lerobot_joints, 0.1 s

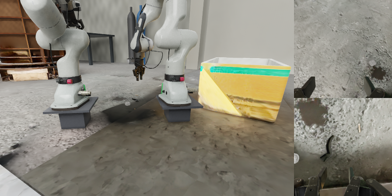R joints 12 7 13 -152 -11 160 -14, 390 -108 181, 6 -1 -100, 76 -65 5, 44. L joints 4 -64 6 -161 1 126 7, 354 358 529, 50 -1 -86, 0 -100 1, 88. Camera -918 -55 435, 95 -9 -31, -9 -100 0
{"right_j1.pos": 12.4, "right_j2.pos": 7.0, "right_j3.pos": 13.0, "right_j4.pos": -151.6, "right_j5.pos": -10.7, "right_j6.pos": 160.4, "right_j7.pos": -14.2, "right_grip.pos": 50, "left_j1.pos": 4.3, "left_j2.pos": -64.4, "left_j3.pos": 5.6, "left_j4.pos": -161.1, "left_j5.pos": 0.9, "left_j6.pos": 125.8, "left_j7.pos": 7.5, "left_grip.pos": 100}

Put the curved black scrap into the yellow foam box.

{"right_j1.pos": 16.6, "right_j2.pos": 22.9, "right_j3.pos": 10.6, "right_j4.pos": -145.1, "right_j5.pos": -18.5, "right_j6.pos": 166.4, "right_j7.pos": -12.7, "right_grip.pos": 50, "left_j1.pos": 4.3, "left_j2.pos": -64.4, "left_j3.pos": 5.6, "left_j4.pos": -161.1, "left_j5.pos": 0.9, "left_j6.pos": 125.8, "left_j7.pos": 7.5, "left_grip.pos": 100}
